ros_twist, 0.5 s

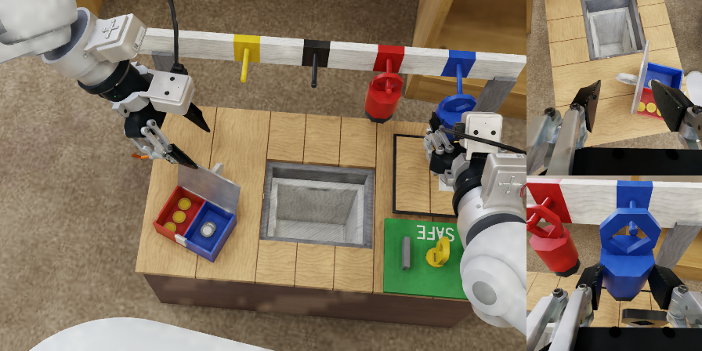R 571 -158 368, 85 17 -50, 20 -98 0, 44. L 453 168 365, -4 -53 -85, -100 7 0, 56. Camera 90 -6 1184, 38 9 -92, 22 -97 0

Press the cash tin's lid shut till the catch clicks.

right_twist: {linear: {x: 0.010, y: -0.010, z: -0.010}, angular: {x: -0.01, y: 0.00, z: -0.09}}
right_gripper: {position: 0.000}
left_twist: {linear: {x: 0.000, y: 0.000, z: 0.000}, angular: {x: 0.00, y: 0.00, z: 0.00}}
left_gripper: {position: 0.057}
